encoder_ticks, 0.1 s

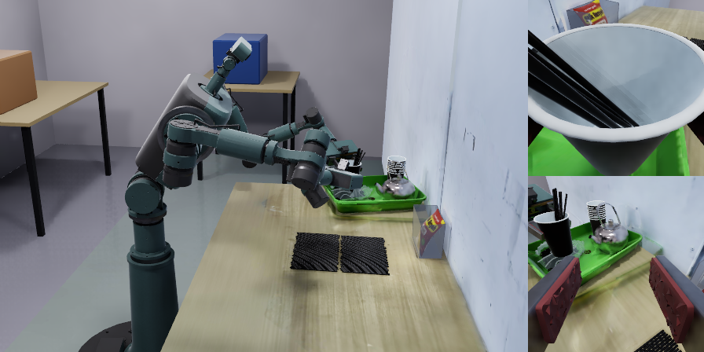R joints 25 72 137 94 -48 -43 -39, 719 -16 219, 63 74 -26, 76 -65 -1, 40. L joints -146 -76 97 -94 -75 74 57, 762 255 150, 33 -88 -35, -94 -35 0, 67. Base. Camera 383 -1816 881, 3 94 -34, 100 -3 0
2332,2868,3607,3118,1501,1561,1607,40,388,1180,3155,981,1189,2888,2697,67,0,0,2048

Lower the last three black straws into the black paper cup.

2332,2868,3607,3118,1501,1561,1607,40,393,1176,3154,994,1187,2884,2718,66,0,0,2048
